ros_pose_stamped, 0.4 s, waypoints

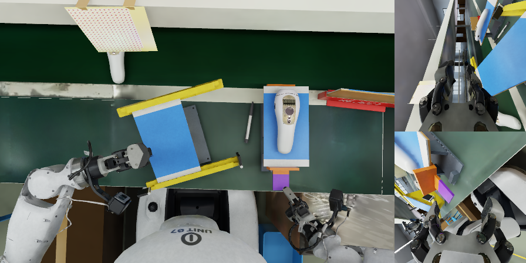R 116 -290 80, 56 32 -76, -66 -38 -65, 104. L 261 123 261, 28 -96 0, 0 0 -100, 26. Camera 298 -12 962, 3 1 -100, 0 -100 -1
right_pose: {position: {x: 0.1156, y: -0.2898, z: 0.0804}, orientation: {x: -0.814, y: 0.468, z: -0.175, w: 0.297}}
right_gripper: {position: 0.1035}
left_pose: {position: {x: 0.2606, y: 0.1226, z: 0.2607}, orientation: {x: -0.102, y: 0.699, z: -0.701, w: 0.098}}
left_gripper: {position: 0.0261}

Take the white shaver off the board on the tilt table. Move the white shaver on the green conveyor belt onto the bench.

right_pose: {position: {x: 0.1237, y: -0.2970, z: 0.0879}, orientation: {x: -0.824, y: 0.448, z: -0.160, w: 0.309}}
right_gripper: {position: 0.1033}
left_pose: {position: {x: 0.2666, y: 0.1320, z: 0.2630}, orientation: {x: -0.131, y: 0.691, z: -0.705, w: 0.091}}
left_gripper: {position: 0.0667}
